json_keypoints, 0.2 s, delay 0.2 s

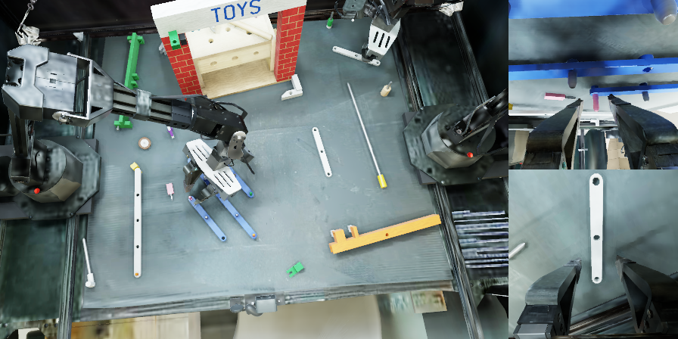R 276 -326 28, 9 15 -98, 88 -47 1, 39. L -74 149 26, -36 50 -79, -81 -59 0, 26. Camera -290 14 818, 32 -2 -95, -8 -100 -1
{"right": {"points": [265.5, -344.8, 145.8, 250.1, -312.6, 27.5, 302.1, -340.0, 27.9]}, "left": {"points": [-30.4, 89.8, 120.3, -92.5, 135.8, 25.6, -54.9, 163.0, 25.5]}}

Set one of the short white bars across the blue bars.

{"right": {"points": [263.7, -345.8, 129.4, 247.0, -314.0, 11.1, 299.3, -341.6, 11.1]}, "left": {"points": [-30.4, 89.8, 120.4, -93.1, 135.4, 25.7, -54.3, 163.4, 25.5]}}
